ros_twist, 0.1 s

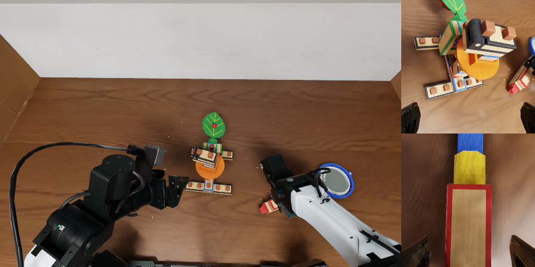R 229 -270 44, 19 -45 -87, -92 -38 -1, 60. L 223 89 226, 55 -55 -63, -34 -83 44, 79. Camera 54 4 754, 49 3 -87, 3 -100 -2

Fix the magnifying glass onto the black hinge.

right_twist: {linear: {x: -0.002, y: -0.010, z: 0.003}, angular: {x: -0.04, y: -0.01, z: -0.02}}
right_gripper: {position: 0.059}
left_twist: {linear: {x: 0.000, y: 0.000, z: 0.000}, angular: {x: 0.00, y: 0.00, z: 0.00}}
left_gripper: {position: 0.080}
